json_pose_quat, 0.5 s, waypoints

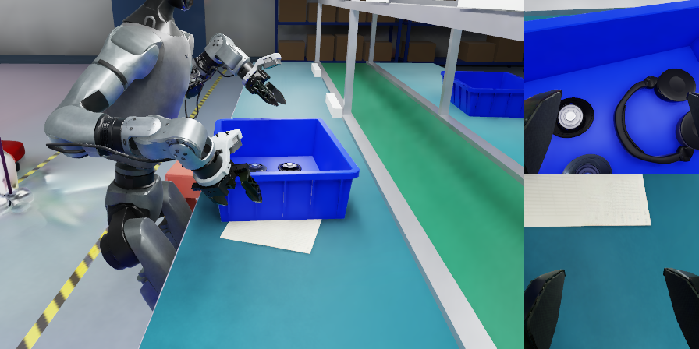R 194 -235 134, 40 48 -78, 90 -35 25, 64. L 242 217 208, 73 -28 -62, -22 -96 18, 82. Camera 281 -927 467, -7 92 -38, 100 7 0
{"right": {"position": [0.194, -0.235, 0.134], "rotation": [0.076, -0.755, -0.565, -0.324], "gripper": 0.064}, "left": {"position": [0.242, 0.217, 0.208], "rotation": [0.128, 0.897, -0.062, 0.418], "gripper": 0.082}}

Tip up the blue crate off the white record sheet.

{"right": {"position": [0.201, -0.229, 0.127], "rotation": [0.056, -0.702, -0.647, -0.293], "gripper": 0.063}, "left": {"position": [0.258, 0.188, 0.199], "rotation": [0.142, 0.900, -0.038, 0.411]}}
